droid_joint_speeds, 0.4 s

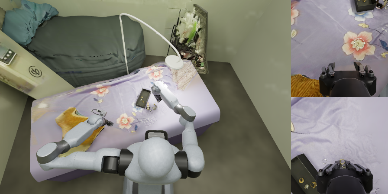R joints 6 85 -43 40 148 -2 78, 641 -71 72, 6 -8 -99, -81 -58 0, 17. L joints 58 -2 2 -114 -79 42 -5, 390 363 117, 34 -16 -93, -42 -91 0, 61. Camera -123 40 1439, 51 1 -86, 3 -100 1

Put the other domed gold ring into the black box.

[0.04, -0.09, -0.21, 0.40, -0.21, -0.40, -0.12, 0.84, 0.00, 0.00, 0.00, 0.00, 0.00, 0.00, 0.00, 0.31]
